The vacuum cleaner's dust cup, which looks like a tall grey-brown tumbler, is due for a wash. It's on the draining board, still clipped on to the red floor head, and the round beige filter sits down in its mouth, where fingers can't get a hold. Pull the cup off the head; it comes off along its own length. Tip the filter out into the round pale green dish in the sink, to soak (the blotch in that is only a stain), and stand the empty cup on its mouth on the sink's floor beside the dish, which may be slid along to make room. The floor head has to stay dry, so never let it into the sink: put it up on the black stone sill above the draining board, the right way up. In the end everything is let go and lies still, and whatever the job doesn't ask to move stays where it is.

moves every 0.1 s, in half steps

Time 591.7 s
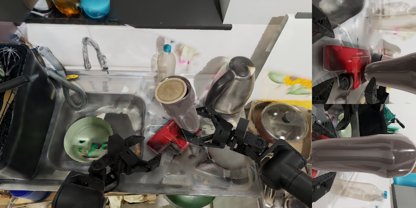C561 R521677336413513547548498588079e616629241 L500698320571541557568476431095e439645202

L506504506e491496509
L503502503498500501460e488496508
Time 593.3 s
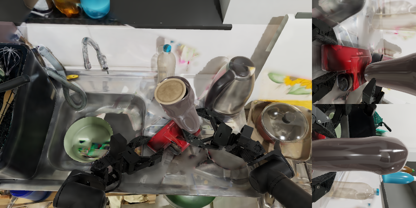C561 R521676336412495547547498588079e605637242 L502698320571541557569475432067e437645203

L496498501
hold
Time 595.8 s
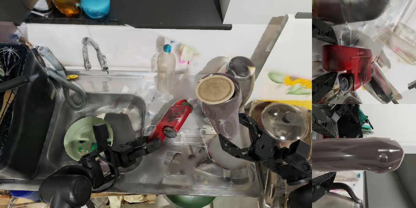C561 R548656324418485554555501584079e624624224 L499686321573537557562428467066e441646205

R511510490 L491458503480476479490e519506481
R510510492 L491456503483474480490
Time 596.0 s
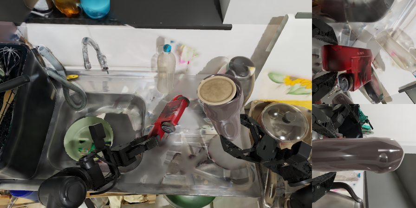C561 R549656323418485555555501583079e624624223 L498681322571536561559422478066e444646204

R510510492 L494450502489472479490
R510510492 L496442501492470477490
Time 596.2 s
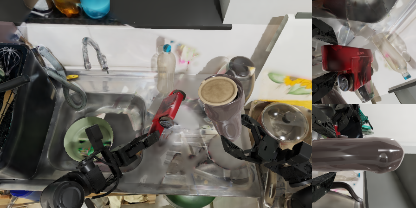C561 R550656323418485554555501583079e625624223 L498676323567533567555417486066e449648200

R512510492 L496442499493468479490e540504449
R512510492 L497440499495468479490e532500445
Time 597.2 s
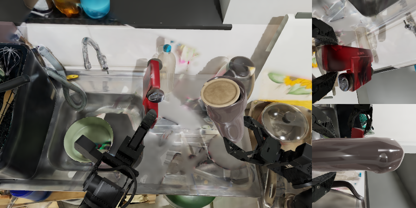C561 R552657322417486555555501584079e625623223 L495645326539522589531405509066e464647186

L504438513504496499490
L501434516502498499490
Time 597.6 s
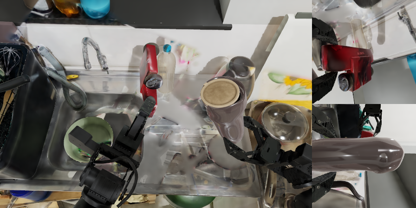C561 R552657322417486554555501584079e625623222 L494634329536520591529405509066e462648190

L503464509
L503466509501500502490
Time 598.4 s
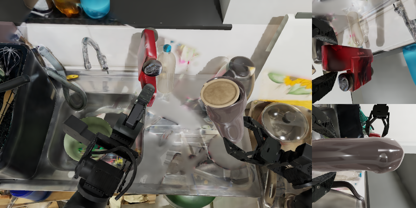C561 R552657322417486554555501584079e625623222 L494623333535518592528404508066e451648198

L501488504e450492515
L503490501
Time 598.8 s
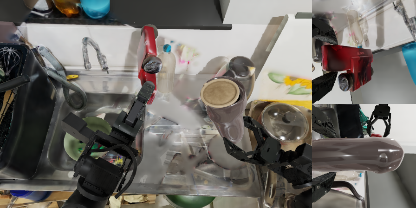C561 R552657322417486554555501584079e625623222 L494621333535518592528404508066e446647200

L501496502e473494507
Le472494505
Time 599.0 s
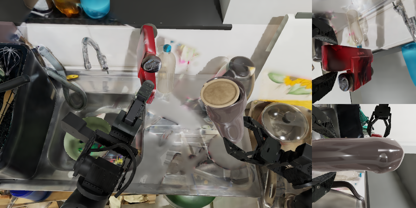C561 R552657322417486554555501584079e625623222 L494620333535518592528404508066e444647200

hold
L504498499
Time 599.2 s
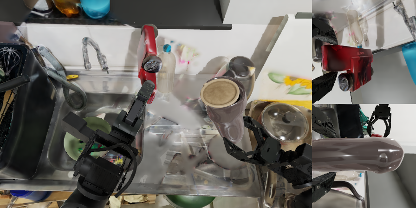C561 R552657322417486554555501584079e625623222 L494621333535518592528404508066e443646201

hold
hold
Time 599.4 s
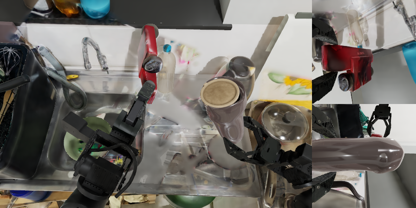C561 R552657322417486554555501584079e625623222 L494620333535518592529404507066e443646201

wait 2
L495482523500494500490
L494464546500488500490
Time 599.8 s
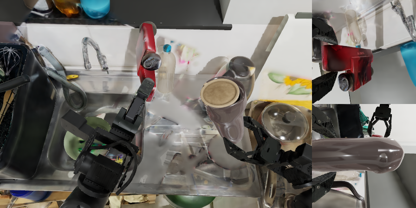C561 R552657322417486554555501584079e625623222 L493618336532518593529405509066e444647204

L497452560500488500490
L502470537e481488557
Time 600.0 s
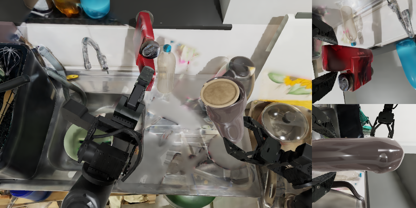C561 R552657322417486554555501584079e625623222 L493615340529518594529405510066e447647209

L499476542500496500490e469482559
L498480556499494503490
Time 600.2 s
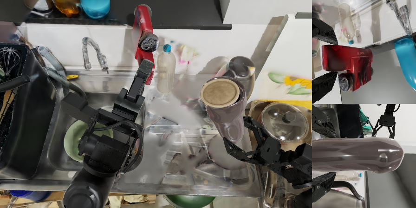C561 R552657322417486554555501584079e625623222 L492612346527519594528405511066e444645216

L498478570
L497484573498496501490e491474573
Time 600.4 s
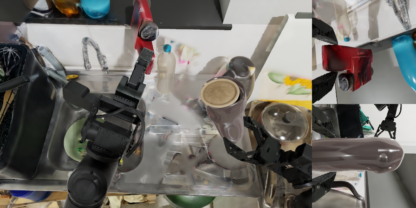C561 R552657322417486554555501584079e625623222 L492610352525519595528405511066e444643223

R474508511509504491490 L495496573e479468570
R448514522518510479490 L496498575
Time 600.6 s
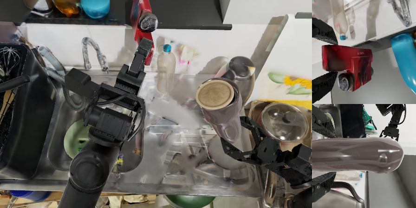C561 R549659323418489556557494582079e624624223 L491610360525519595528405512066e443640229

R436510528522512478490 L494504576
R436506528523510480490 L496504575498500501490
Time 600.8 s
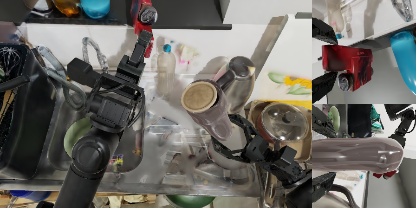C561 R544661325419491558558485580079e622626223 L491610365525519595528405512066e443638233

R436506530523510480490 L493502574496500501490e485458562
R434506530523510480490 L491498575e479452562
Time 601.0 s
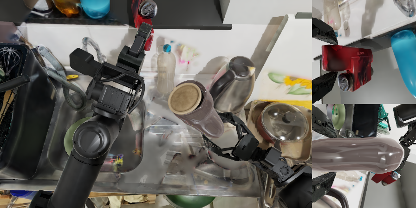C561 R536663328421494560559471575079e618629224 L491611374525521595528405513066e442633241

R434506529525510479490e453536499 L489500575498500507490
R434506529524510477490e451536498 L494506576499502509490
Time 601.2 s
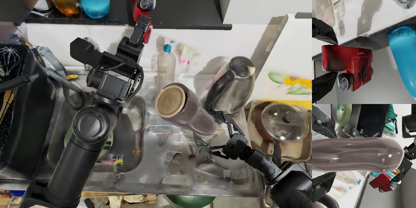C561 R529665330422497562558459570079e614633224 L490611382525522594530406514066e441629246

R434504530522512478490 L496506575497502511490
R434498530524510477490 L493508574496502512490
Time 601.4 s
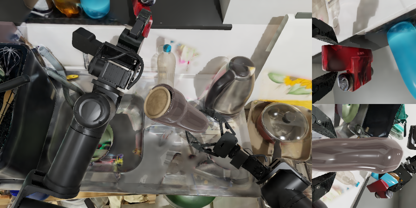C561 R524666333424499565556448564079e610635224 L489612389525524594534407514066e442624252

R431500527524508477490 L493508574497504516490e494432559
R430502525521506476490 L493510574497504518490e494424559
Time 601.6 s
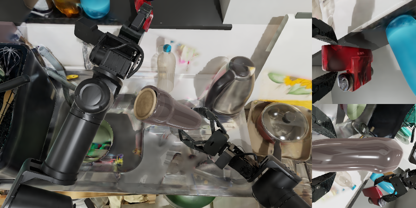C561 R517668336426501568552437558079e606638225 L489613396526526593538409515066e442618257

R432500523521504474490 L489512573496504527490
R433498520521504474490 L490512571495506529490
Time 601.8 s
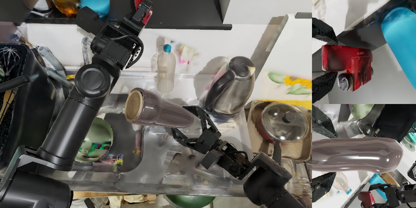C561 R513669338427503569547430554079e604639226 L488615402525529593545412515066e442612261

R435498520520504472490 L494510559496510533490
R434498518520502470490 L491510547497510535490
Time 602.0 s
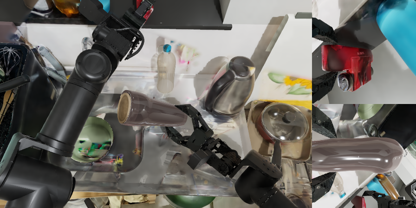C561 R507670340429507570540421548079e601641227 L489617407525532591555418514066e445604267

R434496518520500470490 L491510530498510537490
R434496518520500472490 L495508516498512537490
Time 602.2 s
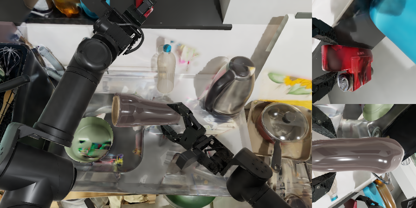C561 R501671342431511572527413540079e597642230 L488618411525538589568428512066e447596270

R434498518520500472490 L494508508499514536490
R434502516518500471490 L494508506501512535490
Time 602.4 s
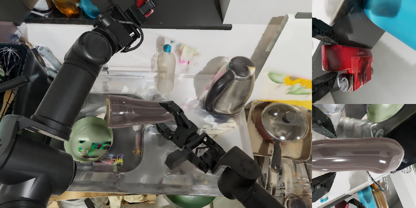C561 R495672344433514573517407534079e593643232 L488619411524541588577437508066e449591272

R436510511517502469490 L494510506501512535490
R439514508520500470490 L499512504503514535490e514460510
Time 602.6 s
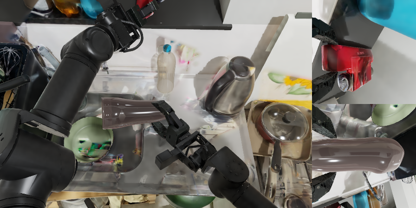C561 R490674345435517574506404527079e589644234 L489621412524543587584446503066e450588273

R441524499518498471490e470504535 L495510504505514534490
R447532499517498469490e470502537 L489514504506514536490
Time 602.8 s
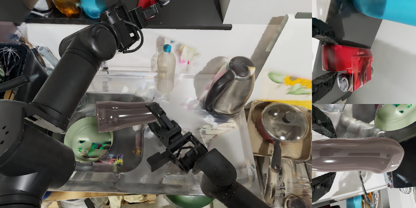C561 R485677345437520576495402521079e586645237 L489622412524544587590457497066e451585273

R447530492519496468490 L488514502504512532490
R451530491517498469490 L496512501505512528490
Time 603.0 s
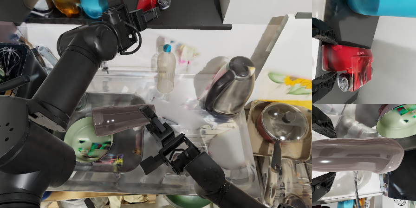C561 R481681345439522576483403515079e582645239 L488624412524545586594467491066e452584274

R453520492516496473490 L494510502506510525490
R456508494515494476490e478496535 L491512503506510525490
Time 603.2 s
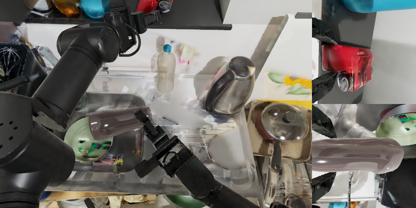C561 R477683344441524577474404510079e579645241 L488625412523545586596476487066e452583274

R464492499515496476490e488492540 L494510502505510521490
R465480501516494478490 L495508504504508520490
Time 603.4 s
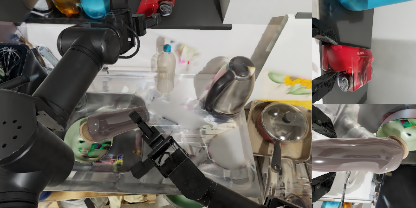C561 R474683343442526577465406505079e578644245 L488626412524545586597483482066e452582274

R466472501515492480490 L493506504506508519490
R471472501513492481490 L495508504504508520490
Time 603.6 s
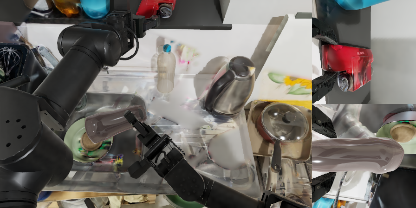C561 R471681343442527577458409500079e578644247 L488627412524545586597489479066e452582274

R471466501515492480490 L495508504504508520490
R471466501514492478490 L497508503504508520490
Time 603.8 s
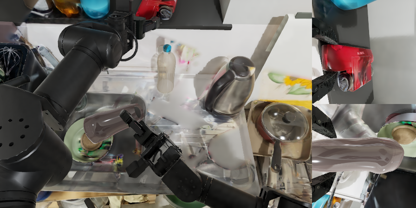C561 R470679344442527577453412496079e577643249 L488627412524545586597495476066e452582274

R470468499513492481490e499486542 L497508503502504512490
R473468501511492484490e499484542 L498508501
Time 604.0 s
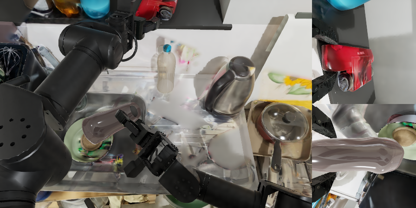C561 R467676343442530576445417491079e577642253 L488627412523544587597500474066e452582274

R480472503512494485490 L498508501
R486480503508496493490 L498508501
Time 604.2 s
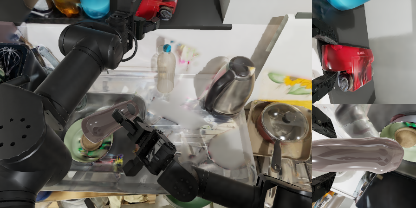C561 R465674344442529576442420487079e577641256 L488627412523544587597500474066e452582274

R487488498504496494490 L498508501
R489488497506496492490 L498506501
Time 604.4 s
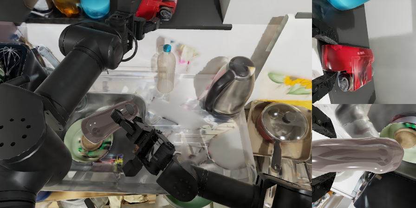C561 R465674343442530576441421486079e577641256 L488628412523544587597500474066e452582274

R487484500506496494490 L498506501
R488486502506498494490 L499504503
